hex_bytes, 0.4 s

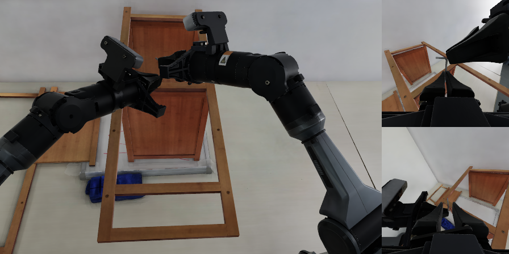R -11 404 459, -72 44 54, 69 34 64, 20. L -37 447 450, 62 35 70, 75 1 -66, 3. Camera 860, 6 80 60, 100 -8 0

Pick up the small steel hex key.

7FB800885800800800CDA800800800800800800FFF
